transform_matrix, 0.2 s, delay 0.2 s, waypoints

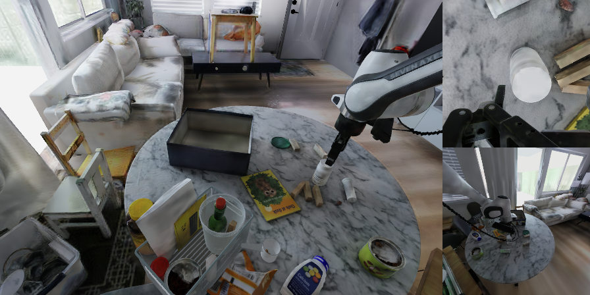R 508 -208 129, 1 2 -100, -20 98 2, 81. Camera 358 441 591, 57 -53 -63, -65 -76 5
matrix: -0.980 -0.197 0.007 0.508 -0.197 0.980 0.017 -0.208 -0.010 0.016 -1.000 0.129; gripper: 0.081

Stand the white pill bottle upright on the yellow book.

matrix: -0.974 -0.225 -0.002 0.517 -0.225 0.974 0.002 -0.217 0.002 0.002 -1.000 0.124; gripper: 0.080
